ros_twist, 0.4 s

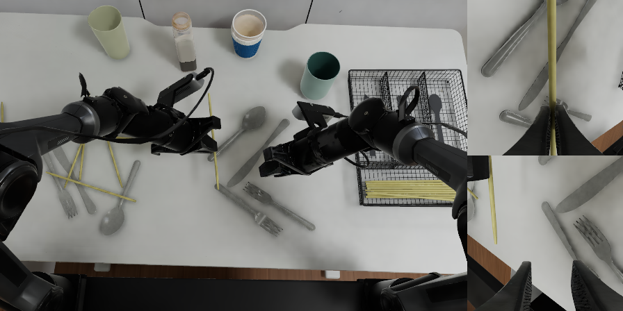R 228 -86 122, -10 62 -78, 14 -77 -62, 28. L 281 34 103, 4 -65 -76, 9 -75 65, 3. Camera -1 -1 845, 33 -1 -94, 1 -100 2

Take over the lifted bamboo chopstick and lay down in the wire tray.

right_twist: {linear: {x: -0.001, y: 0.064, z: 0.006}, angular: {x: 0.06, y: 0.06, z: -0.18}}
right_gripper: {position: 0.029}
left_twist: {linear: {x: 0.008, y: -0.015, z: 0.001}, angular: {x: -0.02, y: -0.02, z: -0.06}}
left_gripper: {position: 0.000}
